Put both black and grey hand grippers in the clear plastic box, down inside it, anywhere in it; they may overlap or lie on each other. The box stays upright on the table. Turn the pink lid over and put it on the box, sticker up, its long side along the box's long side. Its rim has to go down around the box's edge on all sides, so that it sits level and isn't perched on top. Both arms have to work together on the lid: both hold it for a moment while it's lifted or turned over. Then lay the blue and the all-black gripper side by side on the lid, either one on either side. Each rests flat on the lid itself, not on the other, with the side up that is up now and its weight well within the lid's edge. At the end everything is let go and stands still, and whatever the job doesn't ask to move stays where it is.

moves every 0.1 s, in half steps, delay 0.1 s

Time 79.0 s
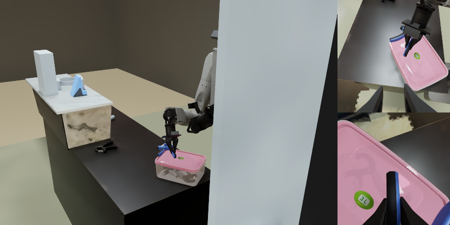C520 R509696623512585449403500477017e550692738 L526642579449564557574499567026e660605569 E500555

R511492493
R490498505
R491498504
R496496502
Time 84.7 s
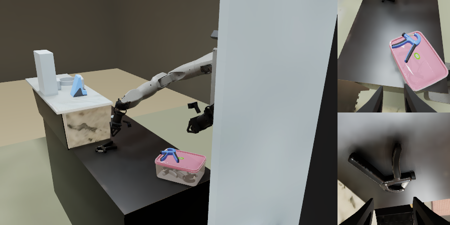C520 R405707711468595493525502403049e492641797 L526642580449564557575499567026e660605569 E500555

R494492499
R496496500
hold
hold
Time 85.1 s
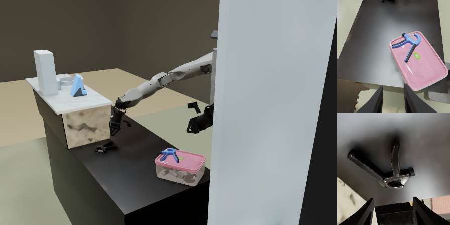C520 R405706711468594493525501403049e492640797 L526642580449564557575499567026e660605569 E500555

hold
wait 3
R501526498
R501552498
R501572498503502499500
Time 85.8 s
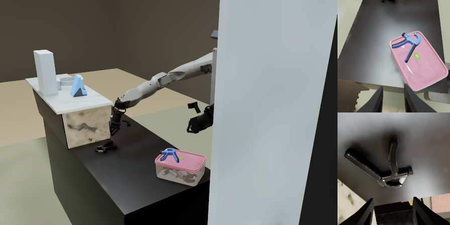C520 R404707710467594491524499403049e492641797 L526642580449564557575499567026e660605569 E500555

R508588498
R509578496e501516479
R507560497e498508485
R499544502
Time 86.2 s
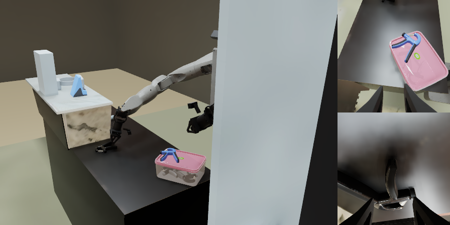C520 R407725709470595493524500403049e492645793 L526642580449564557575499567026e660605569 E500555

R490534501501504503500
R495538504
R501538503
R507528497
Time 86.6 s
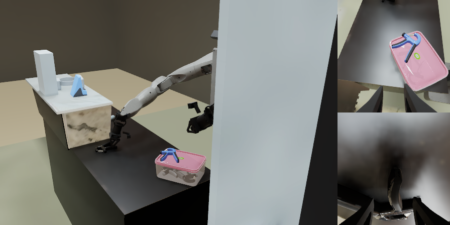C520 R404729710468594493522500402049e493646790 L526642580449564557575499567026e660605569 E500555

R506516499
R501506503
R500506504
R500506504
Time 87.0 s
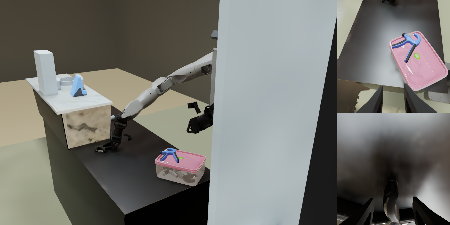C520 R405731709468595493522501402049e493647790 L526642580449564557575499567026e660605569 E500555

R498504503e496494502
Re496494502
hold
R499496497
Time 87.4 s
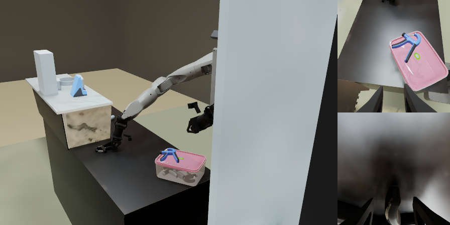C520 R405731710468594494523502403049e493647789 L526642580449564557575499567026e660605569 E500555

hold
R503504499
R502504501
hold
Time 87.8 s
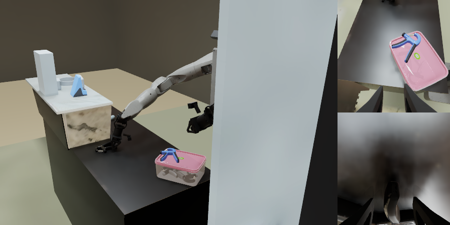C520 R405731709468595494522501403049e493646789 L526642580449564557575499567026e660605569 E500555

hold
R499502502500500500460
R499502502500500500460
R500502500500500500466
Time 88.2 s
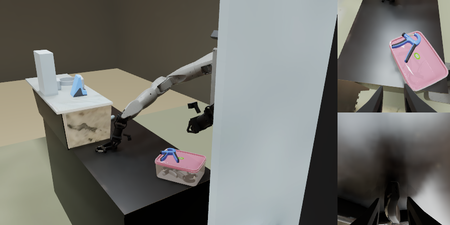C520 R405731709468594494522501403025e492646789 L526642580449564557575499567026e660605569 E500555

R500502500500500500484
R500502500500500500484
R501502498500498500484
R505470496
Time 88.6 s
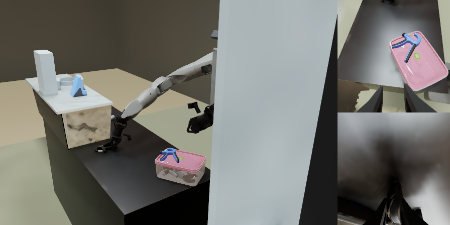C520 R405731710468594494522501403016e492646790 L526642580449564557575499567026e660605569 E500555

R510440495
R525400483
R530372474498496503490
R562388454495486504490
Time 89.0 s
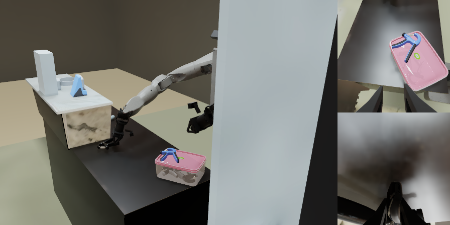C520 R410720708469595495523502403016e492643794 L526642580449564557575499567026e660605569 E500555

R587420444498482503490
R609450439500480500490
R618466432498478499490
R620466429497476501490e497494501
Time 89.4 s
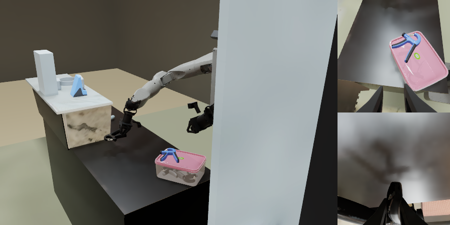C520 R431703696470595489536501407016e492638800 L525642580449564557575499567026e660605569 E500555

R615462433499478502490e494494494
R610454430499478502490
R605450427498478503490
R613460425498478503490
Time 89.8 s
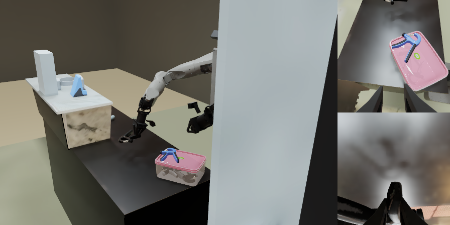C520 R451698685472595486548501412016e491639798 L525642580449564557575499567026e660605569 E500555

R623470421497476501490
R624474422497476501490
R621476424497476501490
R621474424497476501490
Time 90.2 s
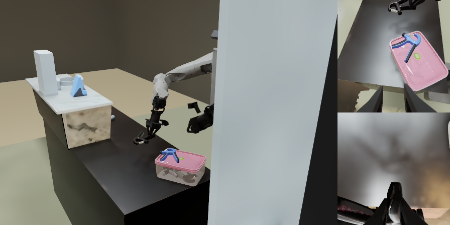C520 R475694672475595482561501421016e490642790 L525642580449564557575499567026e660605569 E500555

R622478423497478501490
R623482421496476502490
R625486420497476501490
R623488424497476501490
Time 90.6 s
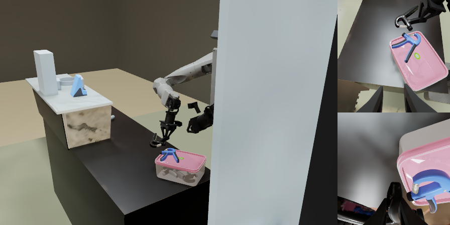C520 R502691657479595478574501433016e490647774 L525642580449564557575499567026e660605569 E500555

R624488422496476502490
R623490424496476502490
R623490424497476501490e508504394
R606490432497480501490e505492402
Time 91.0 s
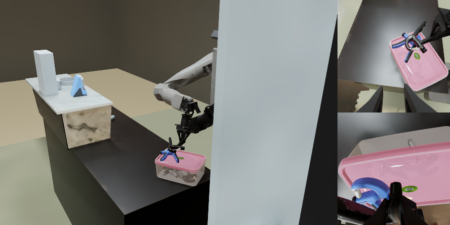C520 R527691643483595474584500446016e493651757 L525642580449564557575499567026e660605569 E500555

R584482437496484502490
R556484452495490504490
R541494469498492503490
R518498483e494482475
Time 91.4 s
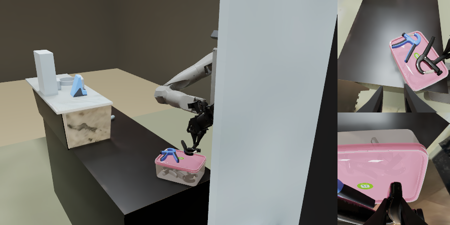C520 R542689635486595472589500454016e494651744 L525642580449564557575499567026e660605569 E500555

R501496491e489480488
R491488492
R488490493
R495498497
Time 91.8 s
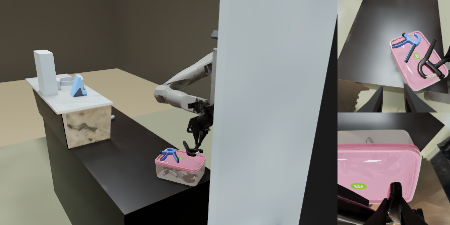C520 R543689634486595472589500455016e493649741 L525642580449564557575499567026e660605569 E500555

R497498498
R497498498
hold
hold
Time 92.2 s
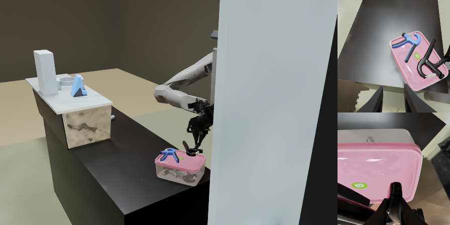C520 R542689634485595471589500454016e494649741 L525642580449564557575499567026e660605569 E500555

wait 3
R496528500
R493556500
R492566505
R498564511
R500546504
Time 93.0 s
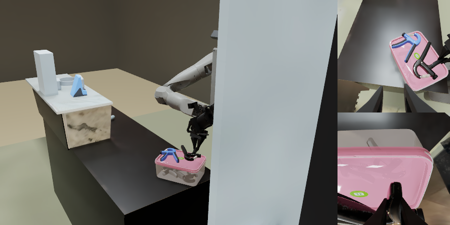C520 R540698633484594471588501453016e495652743 L525642580449564557575499567026e660605569 E500555

R500530500
R500516500
R506508501
R504504500501498498527
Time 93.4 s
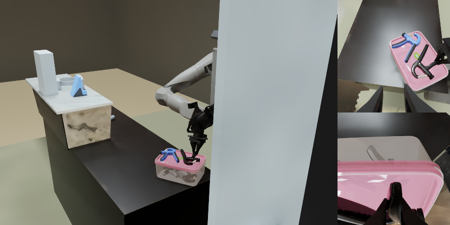C520 R539703634484594471588501453016e496654745 L525642580449564557575499567026e660605569 E500555

R504504500501498498527
R506504501501498498522
R506506501
R505506503
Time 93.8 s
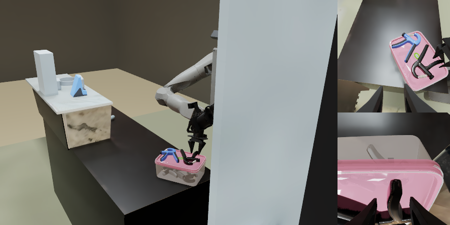C520 R539703634484594471588501453041e496654745 L525642580449564557575499567026e660605569 E500555

R503504502
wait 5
R500472500
R500442500
R482416524
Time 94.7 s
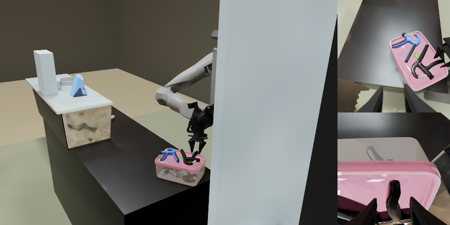C520 R540701634485595472589501454041e495653745 L525642580449564557575499567026e660605569 E500555

R460408548
R435444589
R418476611e457446632
R416492626e467448654
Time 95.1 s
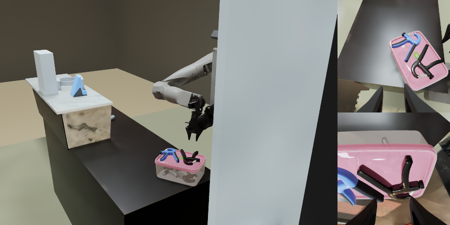C520 R532685645485594470589500455041e488644756 L526642579449564557574499567026e660605569 E500555

R411488638e476444669
R405480643e488440684
R397476652e500432699
R401478650e510430693
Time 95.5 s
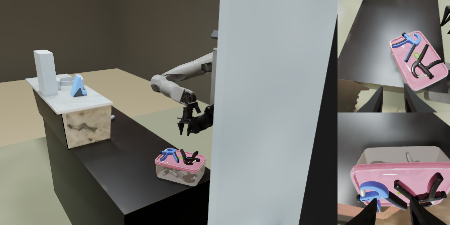C520 R524684661486595471589499455041e485638775 L526642579449564557574499567026e660605569 E500555

R404478648e520428690
R419480629e522434663
R431482610e524440638
R449486577e519456597
